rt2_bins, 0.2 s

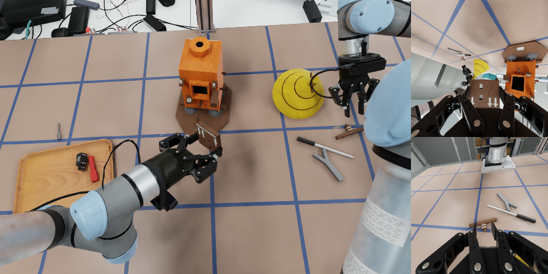R 565 -449 74, -69 -16 -71, -11 99 -12, 39. L 424 -3 211, 60 -71 -37, 69 69 -22, 72. Camera 166 -19 798, 42 4 -91, -3 -100 -5

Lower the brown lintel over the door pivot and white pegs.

0 129 128 127 130 132 134 144 128 128 128 128 128 128 162
